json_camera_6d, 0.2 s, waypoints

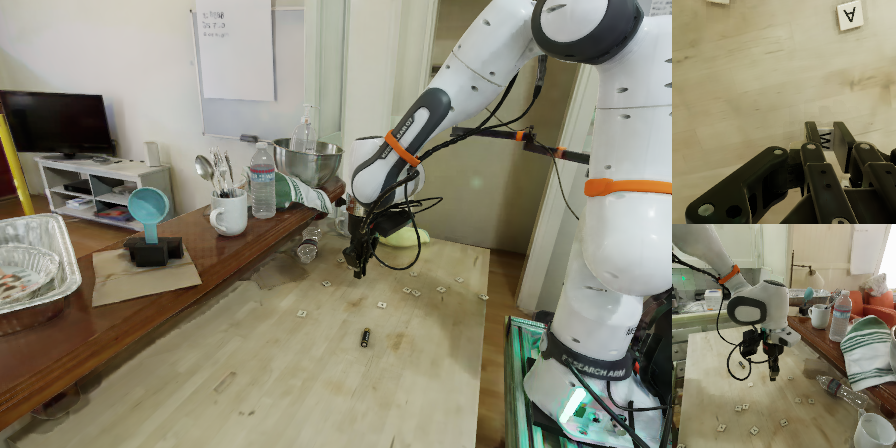R 62 126 928, -4 93 38, -61 28 -74, 17. Camera 525, 4 -92 -39
{"arm": {"position": [0.062, 0.126, 0.928], "rotation": [0.791, 0.257, -0.555, -0.611, 0.277, -0.742], "gripper": 0.017}}

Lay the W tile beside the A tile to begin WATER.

{"arm": {"position": [0.087, 0.141, 0.881], "rotation": [0.344, 0.366, -0.865, -0.938, 0.093, -0.334], "gripper": 0.000}}
